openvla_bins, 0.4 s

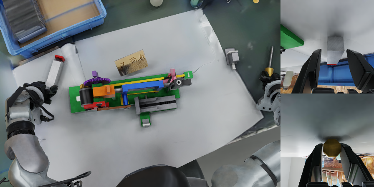R 416 -65 836, 16 -55 82, -97 -22 4, 24. L -287 -25 810, 12 -35 93, -97 -25 3, 40. Camera 824, 0 -18 -98

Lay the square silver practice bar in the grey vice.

128 128 128 128 128 128 0 128 127 132 128 128 128 124
